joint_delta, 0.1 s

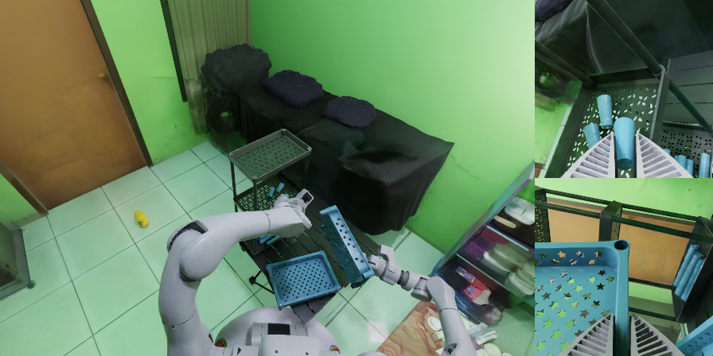R joints -58 -74 2 -82 115 -66 54, 461 -230 186, 38 92 8, 19 0 -98, 13. L joints -108 7 132 -108 -155 31 43, 602 5 315, 79 6 -61, -40 -71 -58, 17. Camera -125 59 1187, 70 2 -72, 5 -100 2

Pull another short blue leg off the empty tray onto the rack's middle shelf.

R500500500500500500500487 L518492507528521507487487
